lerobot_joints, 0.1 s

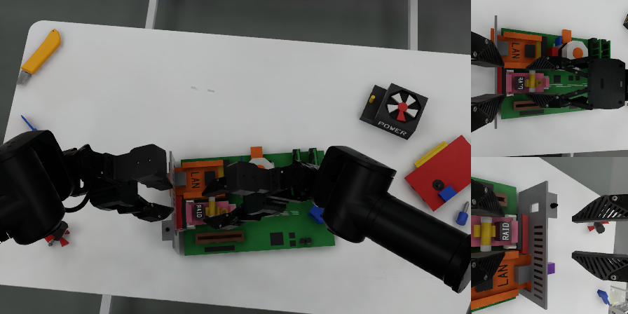R joints -49 -21 85 -74 -23 13 38, 374 112 59, -11 71 -70, 99 16 1, 45. L joints -39 69 -63 -120 26 40 -40, 363 193 141, 8 -48 -88, -99 -17 0, 36. Camera 128 38 1158, 31 3 -95, 10 -99 0
{"right_j1.pos": -49.4, "right_j2.pos": -21.5, "right_j3.pos": 84.7, "right_j4.pos": -74.1, "right_j5.pos": -23.2, "right_j6.pos": 12.6, "right_j7.pos": 38.4, "right_grip.pos": 43, "left_j1.pos": -39.5, "left_j2.pos": 69.4, "left_j3.pos": -63.2, "left_j4.pos": -119.8, "left_j5.pos": 26.3, "left_j6.pos": 39.8, "left_j7.pos": -40.0, "left_grip.pos": 35}

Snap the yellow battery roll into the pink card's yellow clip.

{"right_j1.pos": -49.0, "right_j2.pos": -20.7, "right_j3.pos": 85.1, "right_j4.pos": -72.0, "right_j5.pos": -22.8, "right_j6.pos": 11.5, "right_j7.pos": 38.8, "right_grip.pos": 33, "left_j1.pos": -39.5, "left_j2.pos": 69.4, "left_j3.pos": -63.2, "left_j4.pos": -119.8, "left_j5.pos": 26.3, "left_j6.pos": 39.8, "left_j7.pos": -40.0, "left_grip.pos": 35}
